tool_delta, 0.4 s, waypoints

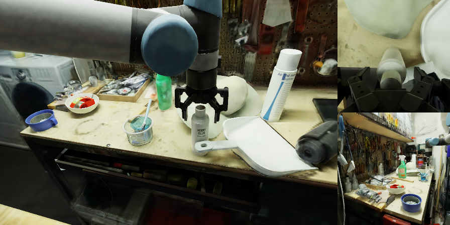R 69 310 432, 0 100 0, 97 0 -24, 76. Camera 443, -4 55 83, 100 7 0

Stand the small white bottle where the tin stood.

R500500507500500500501
